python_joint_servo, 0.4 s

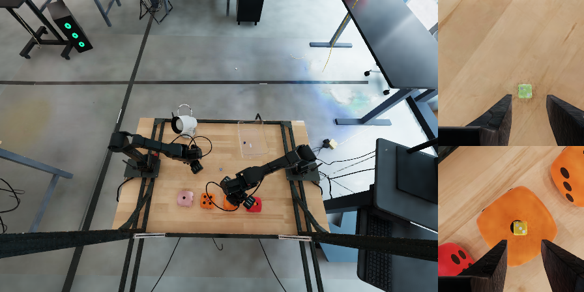R joints 23 112 91 -50 -9 -28, -184 -57 133, -26 22 -94, 64 77 0, 27. L joints 6 86 44 -31 -10 -32, 44 170 57, 20 -28 -94, -81 -59 0, 27. Camera -319 29 1056, 42 -1 -91, 2 -100 1
right.servo_j([0.403, 1.957, 1.584, -0.880, -0.156, -0.484])
right.gripper.move(0.027)
left.servo_j([0.106, 1.507, 0.769, -0.537, -0.175, -0.558])
left.gripper.move(0.027)

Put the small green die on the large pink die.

right.servo_j([0.274, 1.937, 1.455, -0.744, -0.098, -0.283])
left.servo_j([0.102, 1.628, 0.721, -0.386, -0.192, -0.613])
left.gripper.move(0.026)
